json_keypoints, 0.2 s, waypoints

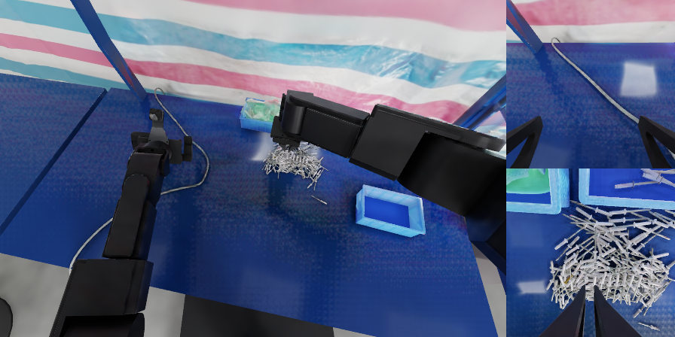R 600 -83 50, 1 0 -100, -21 -98 0, 8. L 616 252 77, 85 5 -52, -1 -99 -13, 99. Base. Camera 221 23 584, 50 -1 -86, -1 -100 1
{"right": {"points": [599.2, -82.7, 170.3, 603.3, -69.0, 50.3, 597.4, -96.8, 50.3]}, "left": {"points": [513.2, 246.0, 138.7, 614.9, 193.4, 69.1, 616.5, 311.5, 84.1]}, "base": [0.0, 0.0, 0.000]}

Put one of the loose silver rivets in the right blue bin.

{"right": {"points": [596.7, -83.6, 167.0, 600.3, -69.0, 47.1, 594.4, -97.2, 46.9]}, "left": {"points": [513.2, 246.0, 138.8, 614.9, 193.4, 69.2, 616.5, 311.5, 84.2]}, "base": [0.0, 0.0, 0.001]}
